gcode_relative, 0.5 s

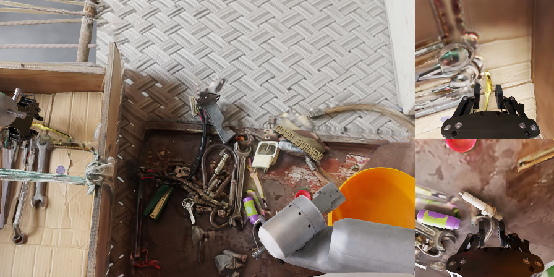R 225 -68 21, 0 0 -100, -80 -60 0, 20. L 458 412 61, 17 -5 -98, 95 -27 18, 23. Camera 131 53 988, 31 0 -95, 1 -100 0

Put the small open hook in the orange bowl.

T1 G91 G1 X-0.1 Y-0.1 Z-8.5 A0.0 B0.0 C0.0 S18.8
T2 G91 G1 X-0.2 Y-0.5 Z-0.3 A0.0 B0.0 C0.0 S23.6
